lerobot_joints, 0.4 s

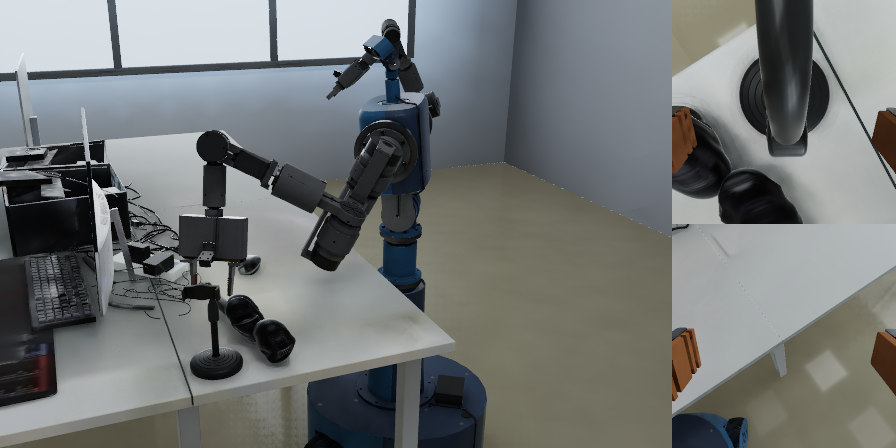R joints -105 6 115 -81 112 23, 326 -490 380, 71 1 -70, -1 -100 -3, 68. L joints -33 -2 -82 111 -114 105, 293 724 185, -2 25 -97, 100 6 0, 68. Base. Head 24 41. Camera -263 1974 818, 21 -91 -34, -97 -23 0
{"right_j1.pos": -105.3, "right_j2.pos": 5.8, "right_j3.pos": 115.2, "right_j4.pos": -81.0, "right_j5.pos": 112.1, "right_j6.pos": 23.0, "right_grip.pos": 100, "left_j1.pos": -32.8, "left_j2.pos": -2.0, "left_j3.pos": -81.9, "left_j4.pos": 111.3, "left_j5.pos": -113.9, "left_j6.pos": 104.7, "left_grip.pos": 100, "forward.pos": 0.0, "left.pos": 0.0, "turn_left.pos": 0.0, "pan.pos": 24.1, "tilt.pos": 41.0}

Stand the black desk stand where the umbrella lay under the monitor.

{"right_j1.pos": -105.3, "right_j2.pos": 5.8, "right_j3.pos": 115.2, "right_j4.pos": -81.0, "right_j5.pos": 112.1, "right_j6.pos": 23.0, "right_grip.pos": 100, "left_j1.pos": -31.0, "left_j2.pos": -3.1, "left_j3.pos": -82.3, "left_j4.pos": 110.9, "left_j5.pos": -112.0, "left_j6.pos": 104.6, "left_grip.pos": 38, "forward.pos": 0.0, "left.pos": 0.0, "turn_left.pos": 0.0, "pan.pos": 23.9, "tilt.pos": 40.9}
